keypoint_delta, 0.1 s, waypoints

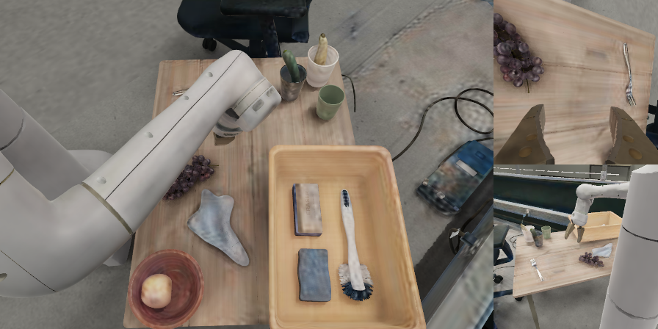R -75 645 445, -26 88 39, -9 -43 90, 94. Camera 774, -1 89 46, 100 1 0

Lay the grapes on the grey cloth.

R426509468573500432483544456
